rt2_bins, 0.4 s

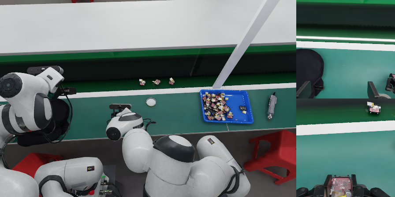R 388 122 54, 66 -6 -75, -8 -100 1, 35. L 347 371 386, 46 2 -89, 4 -100 0, 90. Camera -99 6 1113, 48 -3 -88, -6 -100 1

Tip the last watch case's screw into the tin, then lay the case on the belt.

0 145 96 127 128 128 72 199 128 128 128 128 128 128 0
